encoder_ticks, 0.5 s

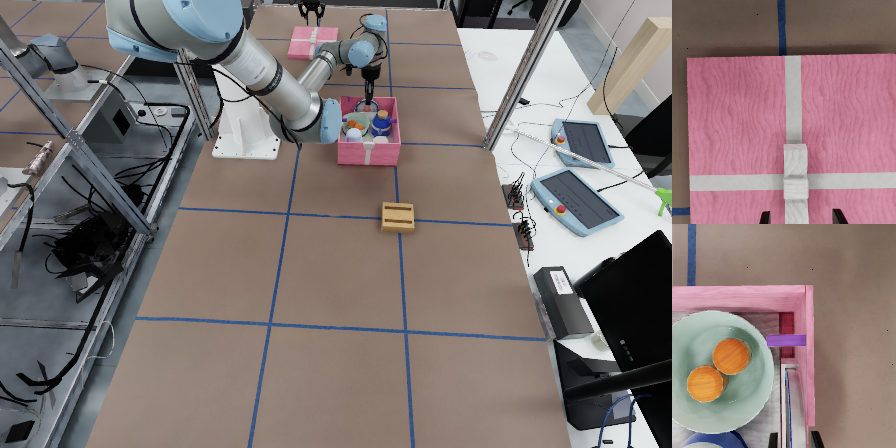R joints 29 -21 63 -90 110 248, 480 117 115, 0 2 -100, -1 100 2, 28. L joints -48 -48 -106 -152 -122 38, 196 754 115, -1 -1 -100, -100 1 1, 49. Camera 401 -1120 1004, -2 56 -83, 100 4 0
2382,1810,2765,1019,3302,4871,28,1497,1506,844,318,662,2482,49

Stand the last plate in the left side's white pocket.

2382,1814,2762,1017,3302,4870,28,1497,1506,844,318,662,2482,49
